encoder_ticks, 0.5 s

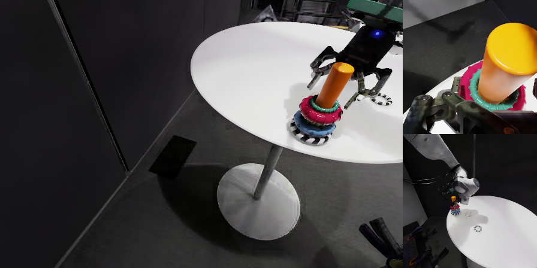R joints -13 27 7 -117 45 118 40, 526 95 110, -17 69 -70, 97 23 0, 88. Camera 284 527 414, 62 -29 -73, -42 -91 1
1905,2355,2128,712,2557,3394,2499,88

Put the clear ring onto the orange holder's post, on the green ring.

1906,2351,2123,712,2556,3390,2498,88
